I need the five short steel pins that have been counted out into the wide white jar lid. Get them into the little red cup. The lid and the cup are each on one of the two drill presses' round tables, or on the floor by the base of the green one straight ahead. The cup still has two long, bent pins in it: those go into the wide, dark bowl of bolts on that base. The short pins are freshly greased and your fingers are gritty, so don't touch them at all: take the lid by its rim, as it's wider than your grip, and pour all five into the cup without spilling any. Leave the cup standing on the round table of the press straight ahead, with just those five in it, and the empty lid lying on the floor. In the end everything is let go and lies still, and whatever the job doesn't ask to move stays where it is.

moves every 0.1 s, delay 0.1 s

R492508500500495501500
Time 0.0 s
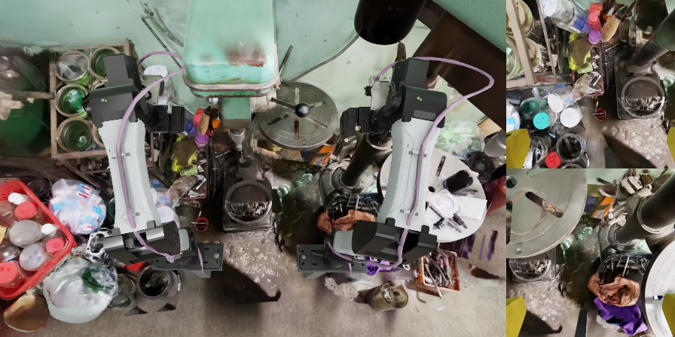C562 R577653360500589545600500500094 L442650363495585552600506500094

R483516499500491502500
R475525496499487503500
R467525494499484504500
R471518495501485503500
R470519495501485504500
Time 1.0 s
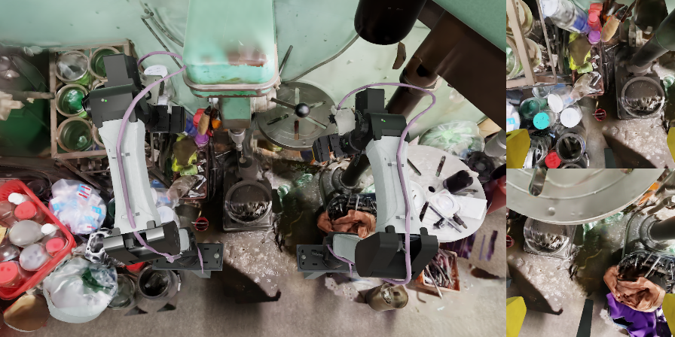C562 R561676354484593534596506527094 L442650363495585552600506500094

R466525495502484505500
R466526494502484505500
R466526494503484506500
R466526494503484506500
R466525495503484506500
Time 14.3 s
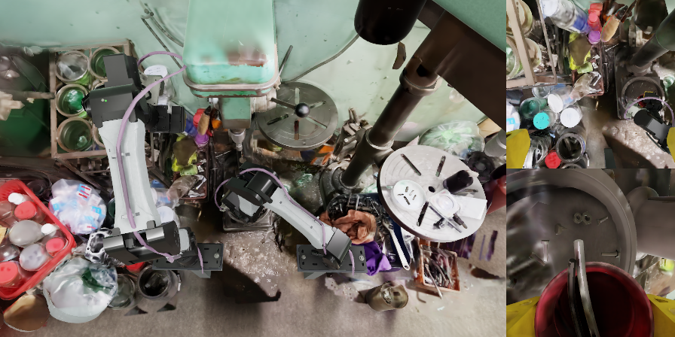C562 R501790365502579561508439579064 L442650363495585552600506500094

R513493516517490477500
R512491515517490477500
R511489515517490477500
R510487515517491477500
R509486515518492477500
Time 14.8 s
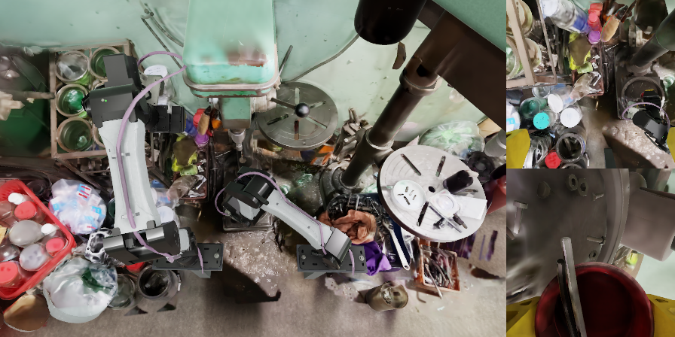C562 R506790370513565575478429566064 L442650363495585552600506500094

R509485515519493477500
R507483514519493477500
R507481513519494477500
R504480512518495479500
R501480511518495480500
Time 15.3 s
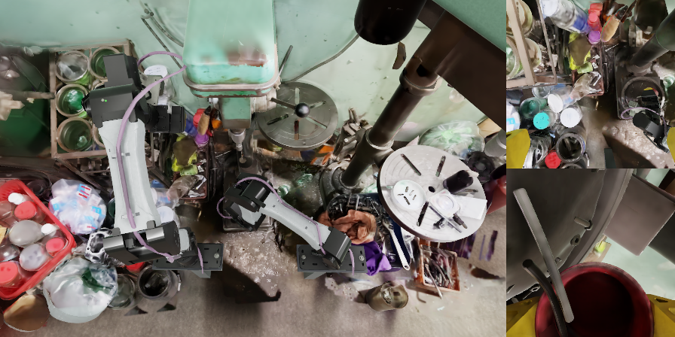C562 R508789374519549585454427551064 L442650363495585552600506500094

R501482510515495483500
R503483510512495485500
R504484510509495488500
R504485512507495491500
R504485512505495494500
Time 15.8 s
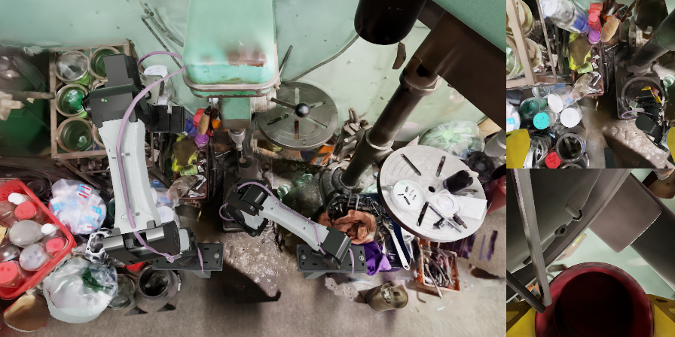C562 R507787376518535592436433537064 L442650363495585552600506500094

R505485513503495497500
R506486511502496498500
R507488508501496498500
R505489506501497499500
R503489505
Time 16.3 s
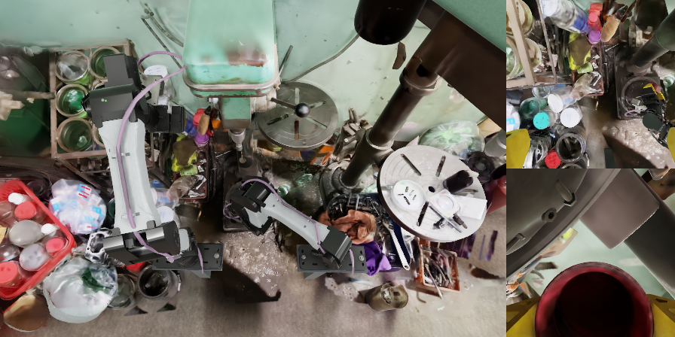C562 R509784379514533593431435533064 L442650363495585552600506500094

R501490504
R500490504
R501490504
R501490504
R501491504
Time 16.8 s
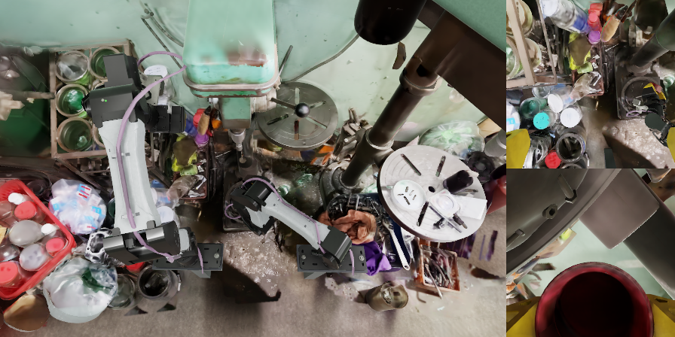C562 R510784380513533594430436532064 L442650363495585552600506500094

R498491504
R497492504
R496493503
R496494503
R498497502
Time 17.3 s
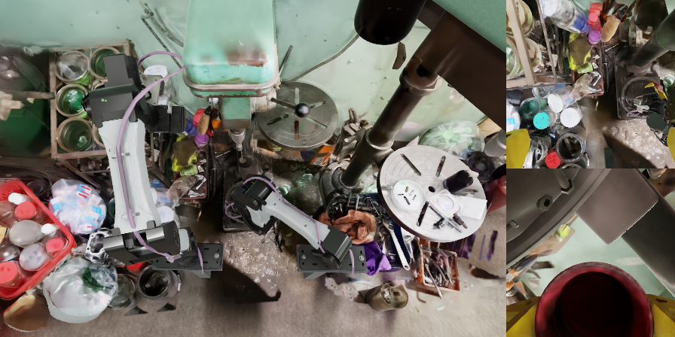C562 R510783380513532594431435532064 L442650363495585552600506500094

hold
hold
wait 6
R507496494498506504500
R514492488496511508500
R519480481495515511500
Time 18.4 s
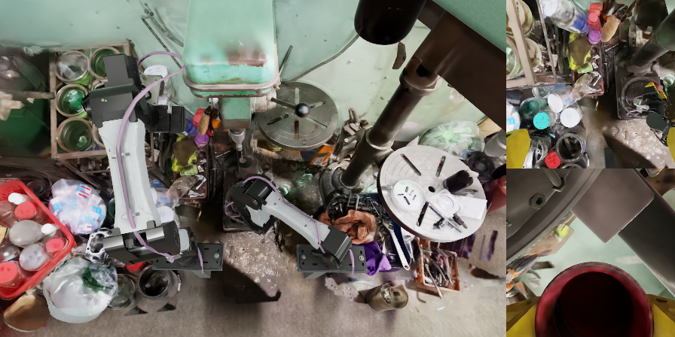C562 R511782380514533593432434534064 L442650363495585552600506500094

R519471479496517514500
R518464475496518516500
R519461473495518516500
R523460472494519516500
R527460472493519515500
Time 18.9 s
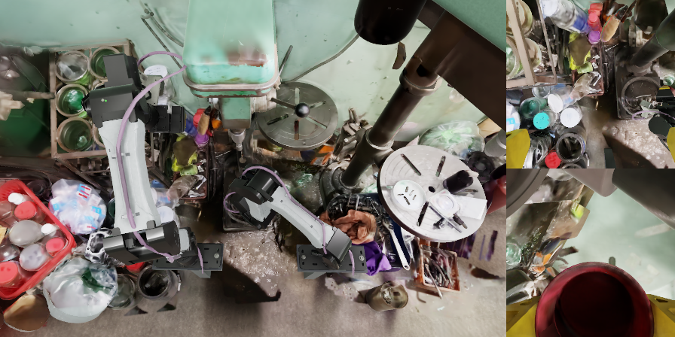C562 R517766373525542587454426549064 L442650363495585552600506500094

R530462472493519515500
R531464471492519514500
R531466471491518514500
R531467471490518514500
R532467471489518514500
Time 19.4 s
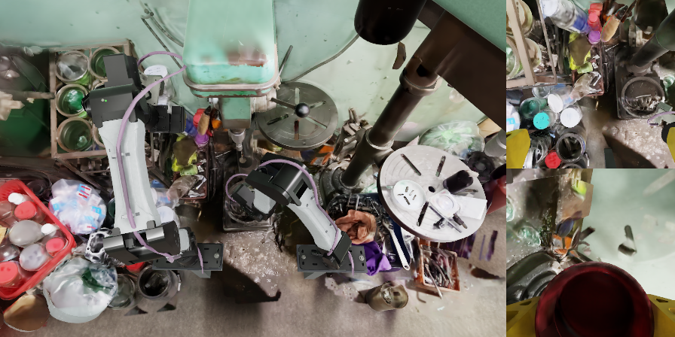C562 R525746366532552579485420558064 L442650363495585552600506500094

R533468471488519514500
R535468472488519513500
R536468471488519513500
R535469470487518513500
R535469470487517513500
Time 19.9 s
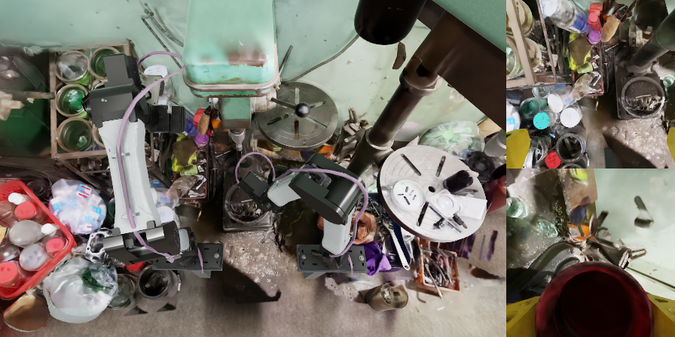C562 R532727360533564569519424562064 L442650363495585552600506500094

R533469471487517513500
R532469471487516514500
R528468474488515515500
R523463479489515517500
R518460484491514518500
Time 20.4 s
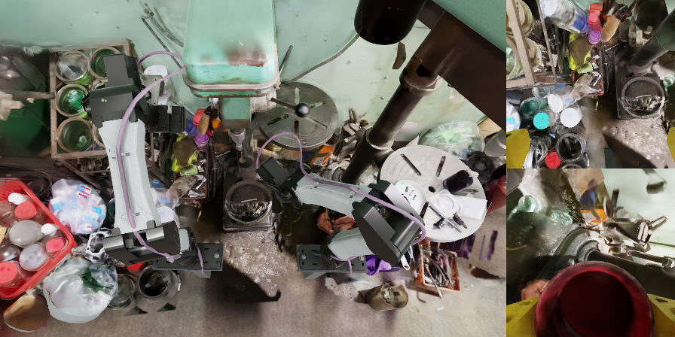C562 R543711353529576558549436559064 L442650363495585552600506500094

R517459486492514519500
R516461489493513520500
R514461493494512521500
R511461501496512522500
R507461507498512523500
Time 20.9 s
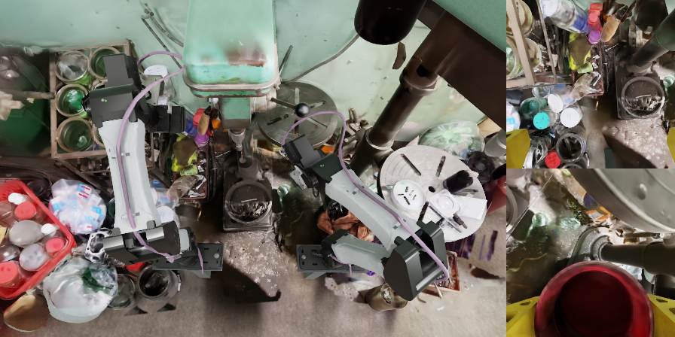C562 R551693352518582554575453547064 L442650363495585552600506500094

R504464516499512523500
R502467523500512524500
R500473530500512522500
R498479534500511521500
R494486529499508517500
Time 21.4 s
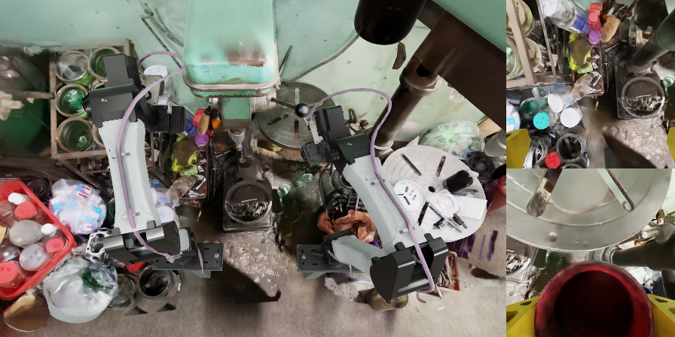C562 R556678361508583555593474527064 L442650363495585552600506500094

R494488533501507517500
R493488538503508517500
R494488542505508517500
R493495545506508515500
R494501547506507514500
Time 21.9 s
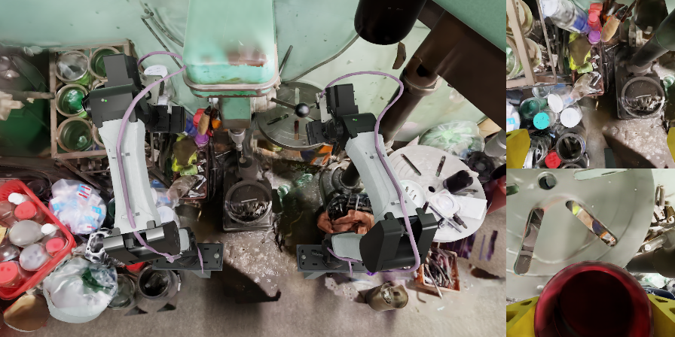C562 R557676374502583555598489514064 L442650363495585552600506500094

R494505545506506513500
R494510535504504510500
R493511524504501507500
R492512516503500505500
R493517511501499504500
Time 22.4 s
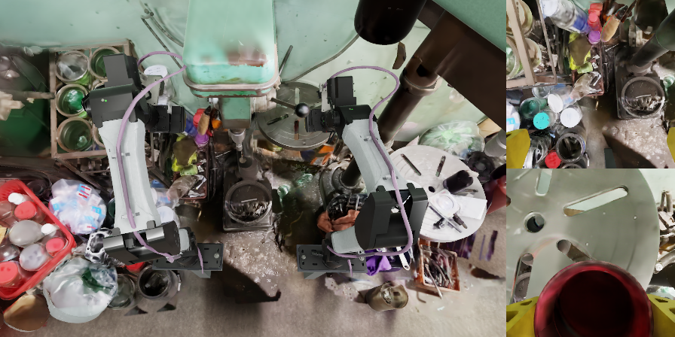C562 R557680385498581559600497507064 L442650363495585552600506500094

R494518508499499504500
R494517506498499504500
R495515505498499503500
R495515504498499503500
R495517503498499503500
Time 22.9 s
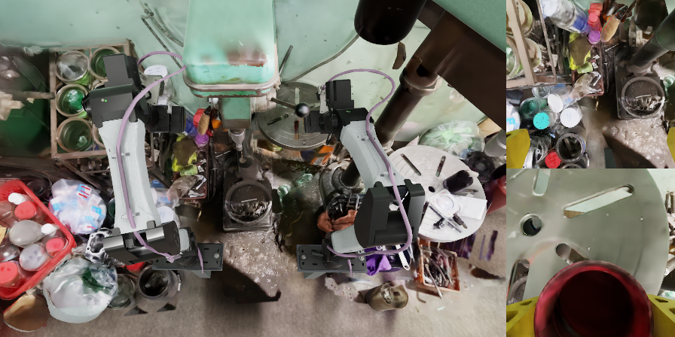C562 R557684386498581558600498507064 L442650363495585552600506500094

R495518502497499503500
R495517502497499503500
R495513503498499503500
R495510503498500503500
R495508503
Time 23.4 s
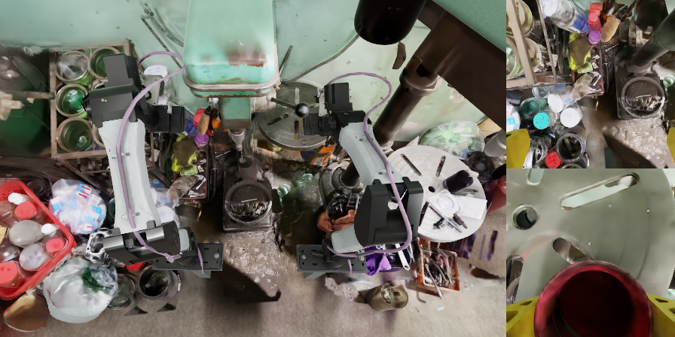C562 R557687386497582557600498507064 L442650363495585552600506500094

R495508503
R495508503
R495508503
R496506502
R497503501
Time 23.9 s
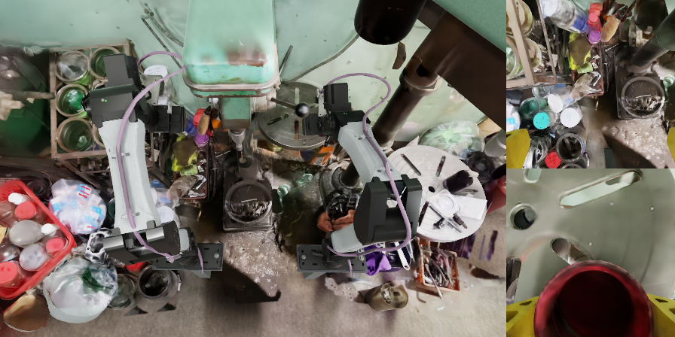C562 R556689386497583556600500506064 L442650363495585552600506500094

R498501501
hold
hold
hold
hold
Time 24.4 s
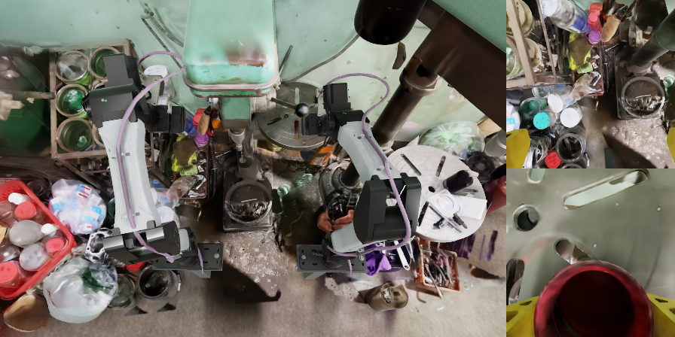C562 R556689387495583556600501507064 L442650363495585552600506500094

R500500499500500499518
R500500499500500499518
R500500499500500499512
hold
hold
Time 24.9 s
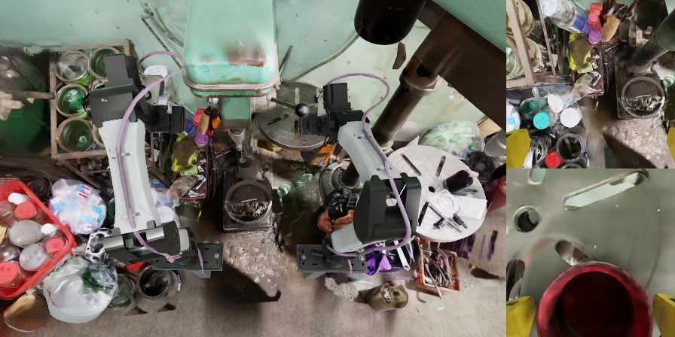C562 R556689387495582556600501507081 L442650363495585552600506500094

hold
R502495488497500499500
R503489476493500499500
R504472471494500499500
R503452471498500500500
R513441470504504501494
R524442465505508501494
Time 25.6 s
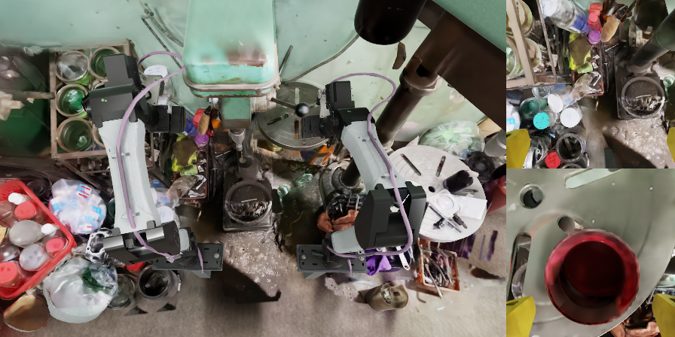C562 R556682380495585552600501507080 L442650363495585552600506500094

R533463460503512501488
R537480462500513501488
R535492465499513501488
R534503465497513501488
R533507465497513501488
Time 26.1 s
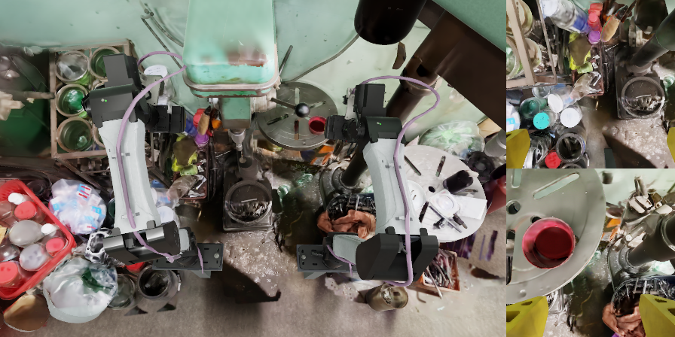C562 R569670368504581558600502491060 L442650363495585552600506500094

R533507467498513501488
R533507468500513500488
R532508470500512500488
R531509471501512500488
R531509473501512500488
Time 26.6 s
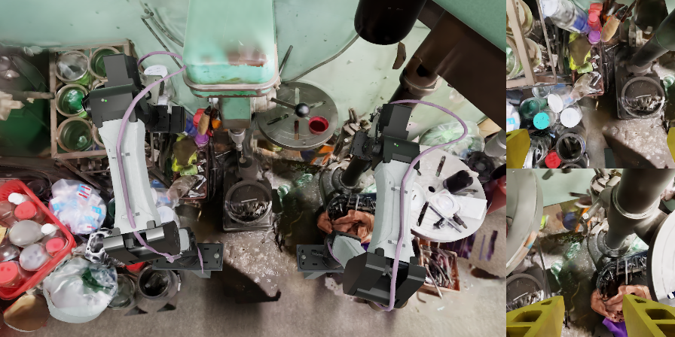C562 R584673356516582555595502469038 L442650363495585552600506500094

R531509474502511499488
R531507476503511498488
R531507477503511497492
R531507478504511497500
R532507479504511497500
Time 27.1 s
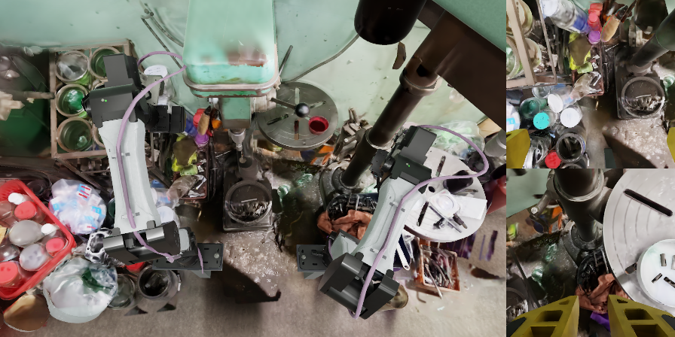C562 R599679342530582549584501446019 L442650363495585552600506500094

R521503488504505497500
R521502488504505496500
R523503486504506496500
R530506480504510496500
R522503487504507496500
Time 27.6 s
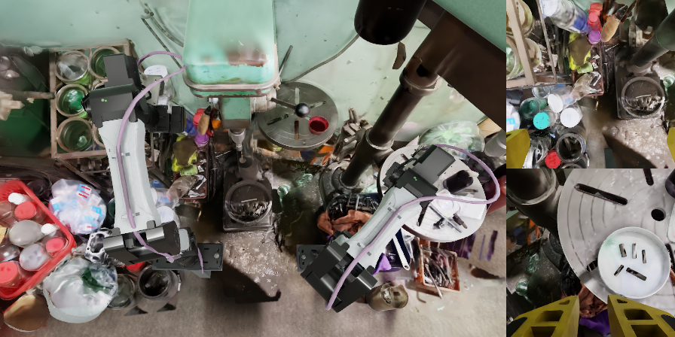C562 R609684335538580546576501435019 L442650363495585552600506500094

R522502488504506495500
R523502487504506495500
R527503483504508495500
R523502487504507495500
R517502491503504496500
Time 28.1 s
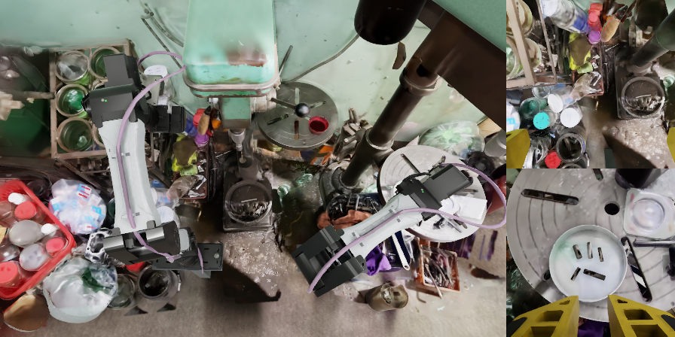C562 R619688326548578540563501422019 L442650363495585552600506500094

R513502493503503497500
R511503493502502498500
R509502495502502499500
R507502497
R506501497501501499500
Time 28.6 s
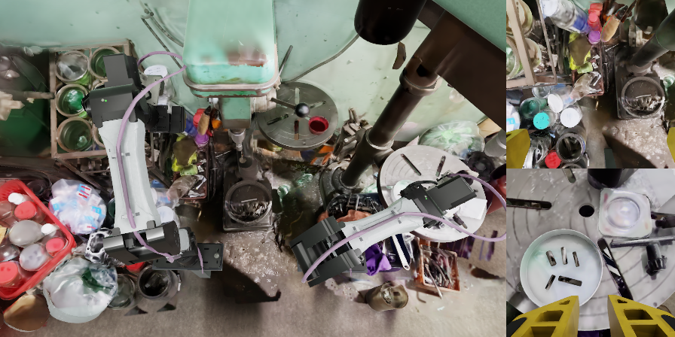C562 R623690322552577538558501419019 L442650363495585552600506500094

R505502497
R505502496501501499500
R505502496
R503500499
R502499502
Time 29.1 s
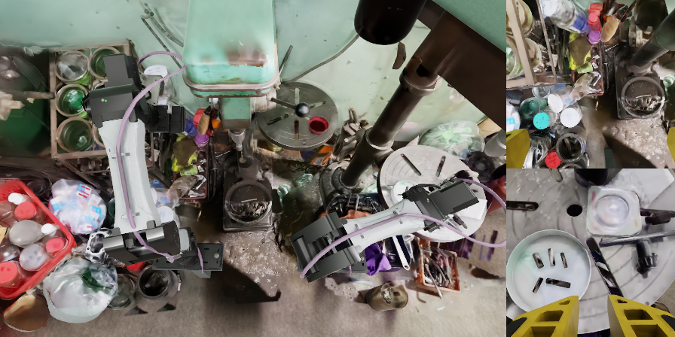C562 R625691320553577536555501416019 L442650363495585552600506500094

R501498503
R500499503
R500499502
R500499502
R500498502
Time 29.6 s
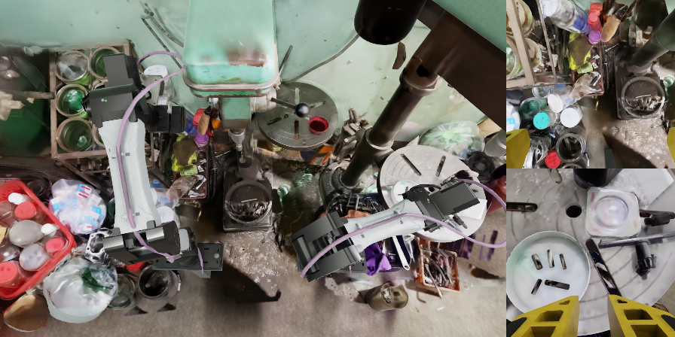C562 R626691320553577536555501417019 L442650363495585552600506500094

hold
hold
hold
hold
hold
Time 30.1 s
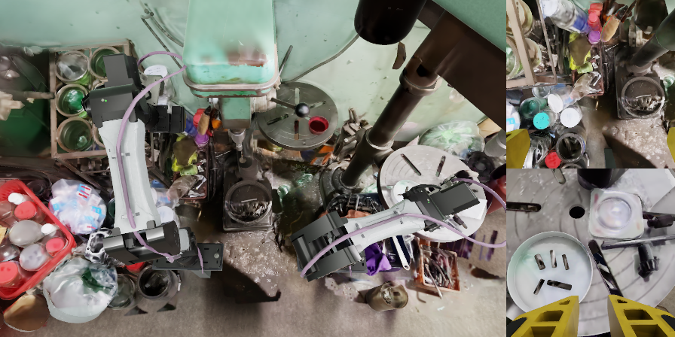C562 R625691320553576538557502418019 L442650363495585552600506500094

R511506507501501497500
R521511514502501495500
R520512513502502496500
R517514512501502497500
R513514509501502498500
R511513508
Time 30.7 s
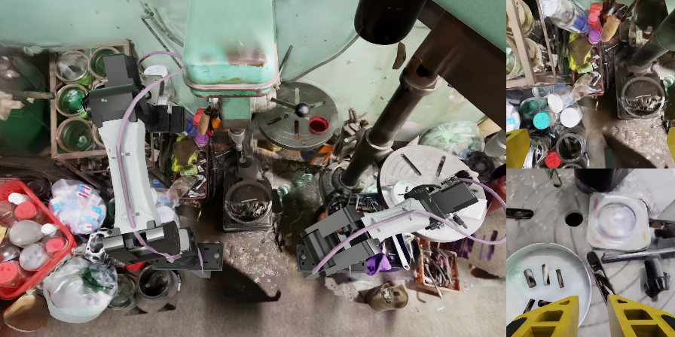C562 R631697323554575538557501418019 L442650363495585552600506500094

R509515506
R507512506500501499500
R506510506
R505507504
R503507503
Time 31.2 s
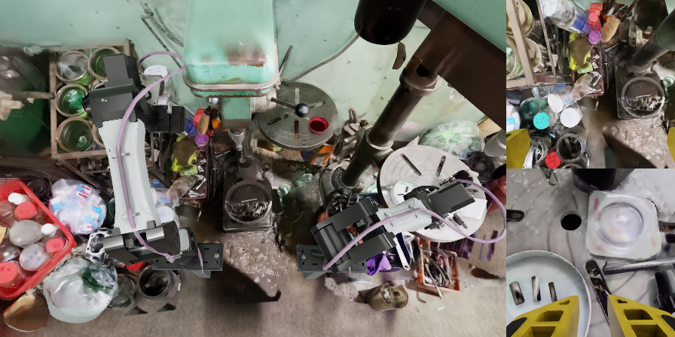C562 R633702325554575538557502418019 L442650363495585552600506500094

R501508502499502501500
R500510502
R499509501
R499509501
R499508500
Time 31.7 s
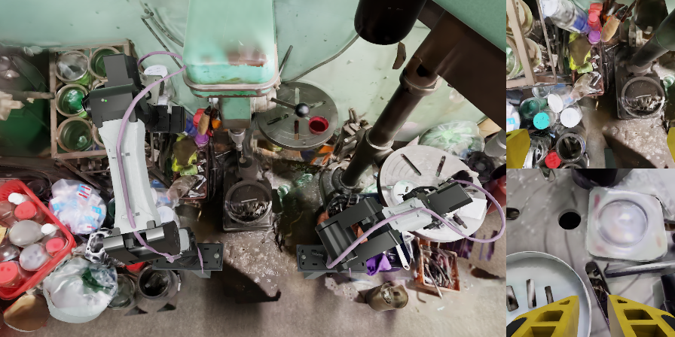C562 R634704326554575538557501418019 L442650363495585552600506500094

R499507500
R499505501
R499503501
R499503501
R499503501
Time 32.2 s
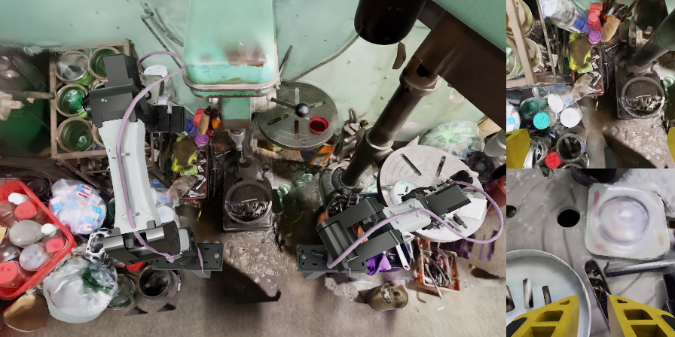C562 R634706326554575538556501417019 L442650363495585552600506500094

R498503500
R499503500
R499502499
hold
hold
